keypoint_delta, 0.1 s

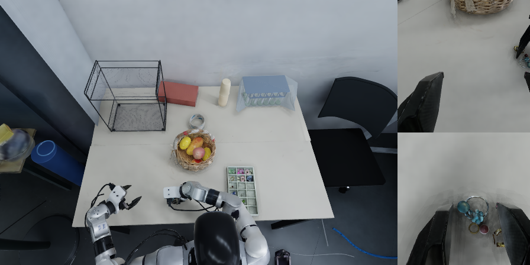R -110 1043 214, -56 82 -8, -12 1 99, 33. L -257 912 215, 58 50 64, 74 -1 -67, 63. Camera 1056, 1 88 48, 100 -1 0

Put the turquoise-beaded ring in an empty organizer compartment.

R500500500500501504501501495 L500500500504500497497500503
